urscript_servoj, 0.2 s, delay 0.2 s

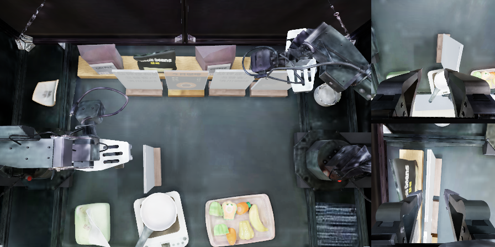R joints -47 -9 13 -11 90 -48, 238 -292 226, 7 -20 -98, -100 -5 -6, 31. L joints 3 -17 17 -1 84 -93, 2 177 252, -1 -10 -99, 8 -99 10, 35. Camera 3 -1 865, 14 0 -99, 1 -100 0
servoj([-0.8136, -0.1556, 0.2334, -0.1837, 1.5653, -0.8333]) # right
rq_move(128) # right
servoj([0.0499, -0.2977, 0.3005, -0.0152, 1.4597, -1.6211]) # left
rq_move(110) # left

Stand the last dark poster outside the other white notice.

servoj([-0.5768, -0.6498, 0.4921, -0.0782, 1.4886, -0.8369]) # right
rq_move(125) # right
servoj([-0.0439, 0.0080, 0.0572, -0.0081, 1.5074, -1.6862]) # left
rq_move(107) # left
